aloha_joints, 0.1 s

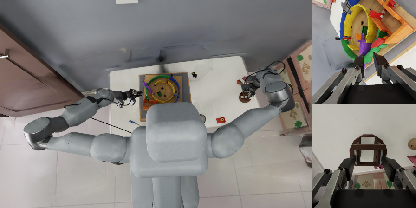R joints 35 30 -125 51 30 11 -50, 396 -674 76, -6 -15 -99, 99 -13 -4, 54. L joints -16 -13 82 -115 12 -15 16, 398 136 198, 34 -66 -67, -54 44 -71, 17. Camera -43 50 1316, 31 -1 -95, -5 -100 0
[-0.287, -0.234, 1.426, -2.005, 0.203, -0.266, 0.286, 0.17, 0.607, 0.524, -2.188, 0.894, 0.519, 0.197, -0.867, 0.54]

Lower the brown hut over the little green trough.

[-0.287, -0.234, 1.426, -2.005, 0.203, -0.266, 0.286, 0.19, 0.647, 0.515, -2.194, 0.919, 0.505, 0.184, -0.887, 0.13]
